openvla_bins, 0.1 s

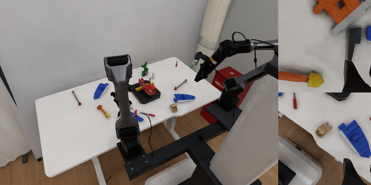R 327 -83 939, -36 56 75, 44 -61 66, 28. L -106 86 1029, 0 73 69, 82 40 -42, 26. Camera 840, 0 -73 -68

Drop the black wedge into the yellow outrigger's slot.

128 128 128 128 128 128 69 128 127 128 128 128 129 69
